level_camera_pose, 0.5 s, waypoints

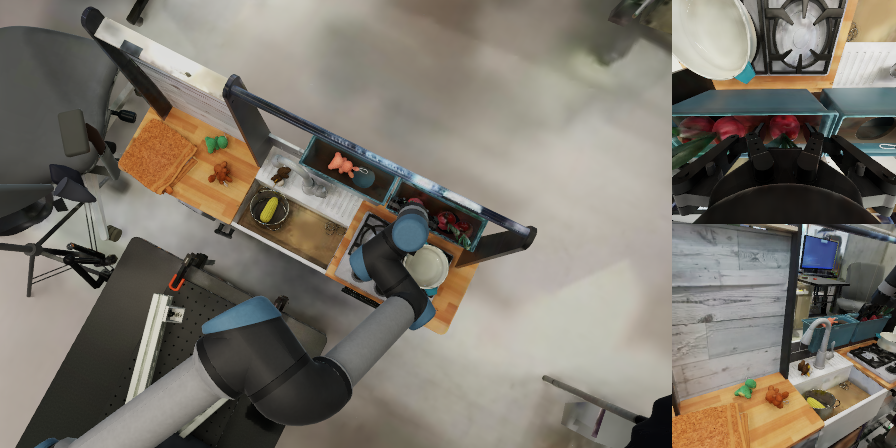R 206 1293 197, 18 92 34, -88 0 47, 60. Camera 1615, 0 99 12, 100 0 0
R551823299518592534412500547060

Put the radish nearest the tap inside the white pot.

R551825299517593533412500547060
